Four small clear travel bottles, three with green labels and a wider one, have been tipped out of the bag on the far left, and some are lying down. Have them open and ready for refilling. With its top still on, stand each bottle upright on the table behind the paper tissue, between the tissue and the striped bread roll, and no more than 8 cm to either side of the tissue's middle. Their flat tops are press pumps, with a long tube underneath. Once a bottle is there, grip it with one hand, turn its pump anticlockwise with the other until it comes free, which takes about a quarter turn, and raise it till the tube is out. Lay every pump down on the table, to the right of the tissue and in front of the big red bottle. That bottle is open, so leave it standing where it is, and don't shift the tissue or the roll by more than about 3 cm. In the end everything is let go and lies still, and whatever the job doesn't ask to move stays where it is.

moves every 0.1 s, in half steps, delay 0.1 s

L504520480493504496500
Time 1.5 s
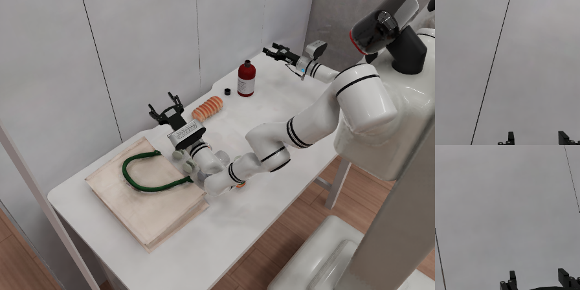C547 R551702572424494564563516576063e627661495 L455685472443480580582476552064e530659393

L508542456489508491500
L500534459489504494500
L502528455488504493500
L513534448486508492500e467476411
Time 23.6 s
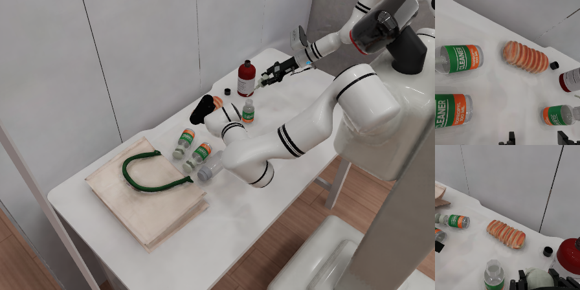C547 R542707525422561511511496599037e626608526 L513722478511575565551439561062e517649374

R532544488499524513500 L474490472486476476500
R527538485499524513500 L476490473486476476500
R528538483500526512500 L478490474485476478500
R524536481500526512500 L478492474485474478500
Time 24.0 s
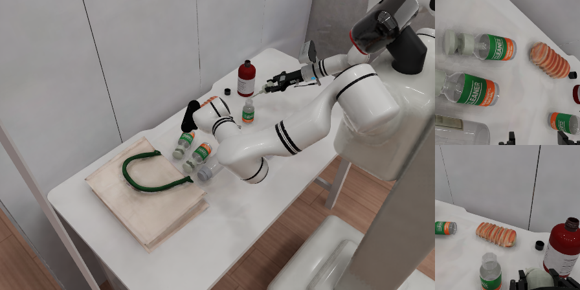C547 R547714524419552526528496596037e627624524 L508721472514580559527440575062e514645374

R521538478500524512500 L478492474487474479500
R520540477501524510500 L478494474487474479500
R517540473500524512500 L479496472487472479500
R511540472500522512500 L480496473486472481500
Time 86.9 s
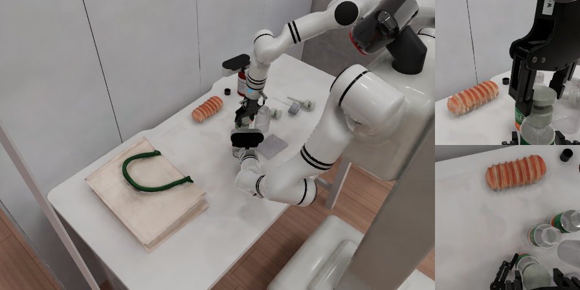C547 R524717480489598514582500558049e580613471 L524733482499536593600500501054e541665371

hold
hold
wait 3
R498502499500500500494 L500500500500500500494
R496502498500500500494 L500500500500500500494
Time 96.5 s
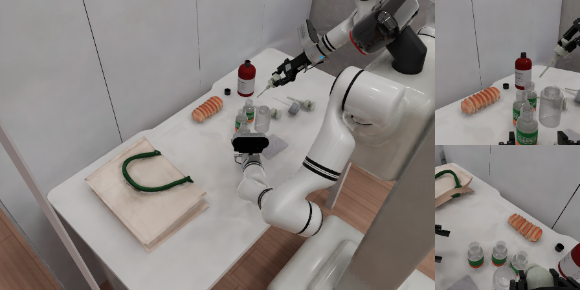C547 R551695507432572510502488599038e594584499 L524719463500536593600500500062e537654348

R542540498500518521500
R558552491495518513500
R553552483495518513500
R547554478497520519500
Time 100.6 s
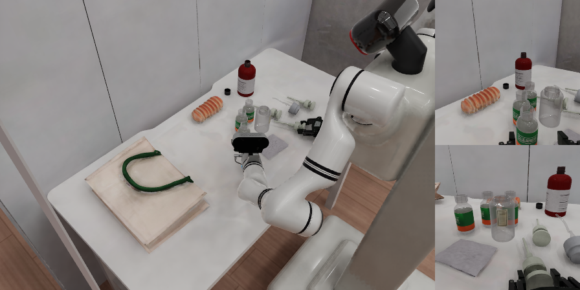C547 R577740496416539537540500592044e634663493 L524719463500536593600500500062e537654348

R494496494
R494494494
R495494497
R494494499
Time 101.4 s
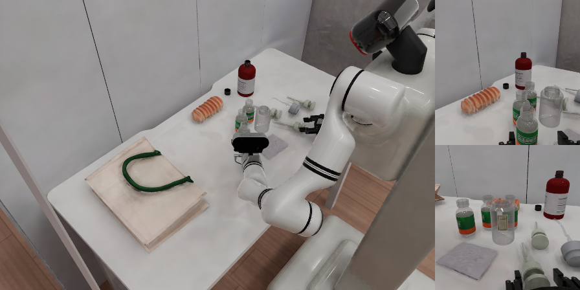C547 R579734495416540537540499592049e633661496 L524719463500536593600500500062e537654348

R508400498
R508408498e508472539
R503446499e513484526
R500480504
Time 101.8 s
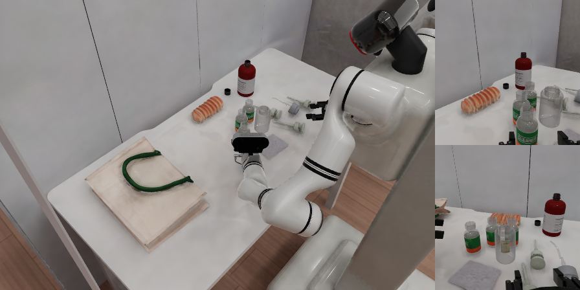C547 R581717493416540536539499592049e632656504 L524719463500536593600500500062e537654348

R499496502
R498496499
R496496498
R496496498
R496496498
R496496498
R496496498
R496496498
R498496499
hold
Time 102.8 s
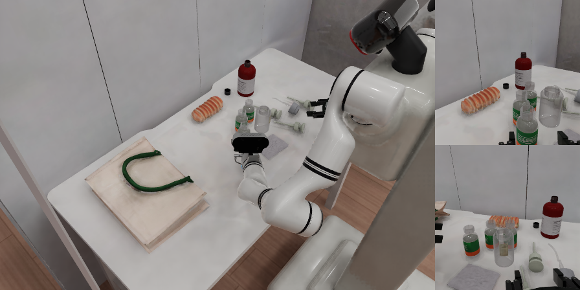C547 R581715494416539537540500592049e633655505 L524719463500536593600500500062e537654348

hold
hold
hold
hold
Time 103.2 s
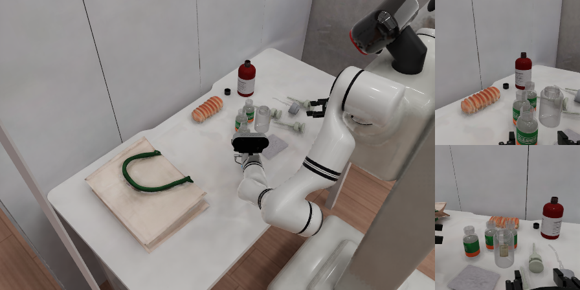C547 R581715494416539537540500592049e633655505 L524719463500536593600500500062e537654348

hold
hold
hold
hold
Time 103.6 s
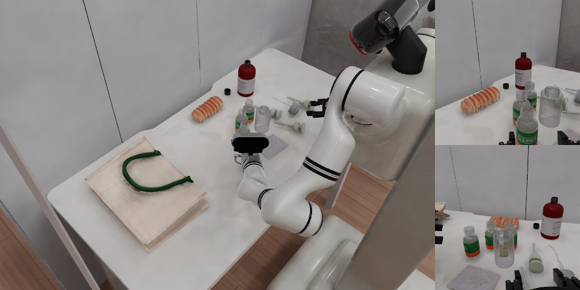C547 R581715494416539537540500592049e633655505 L524719463500536593600500500062e537654348

hold
hold
hold
hold
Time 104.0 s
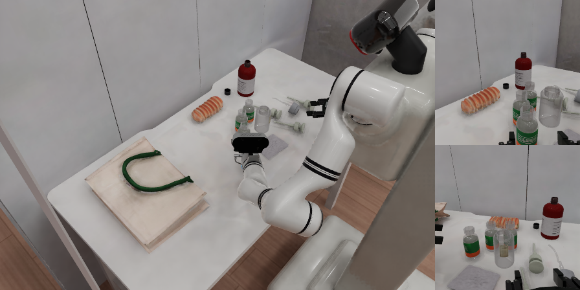C547 R581715494416539537540500592049e633655505 L524719463500536593600500500062e537654348

done
